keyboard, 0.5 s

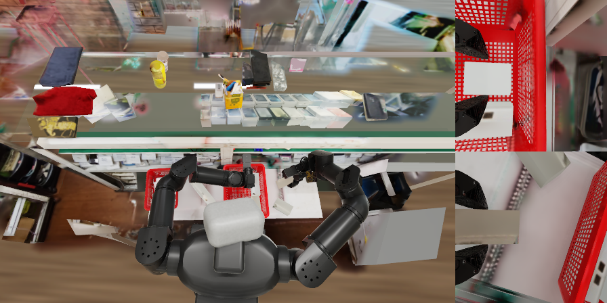R 358 1246 342, -24 97 -10, -37 1 93, 51. L 99 1231 347, -2 97 26, 100 1 1, 55. Camera 1280, 0 92 40, 100 0 0

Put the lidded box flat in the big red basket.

R> a27 r63 s15 k2 e3 l1 x41 L> a35 r53 s14 k2 q6 z13
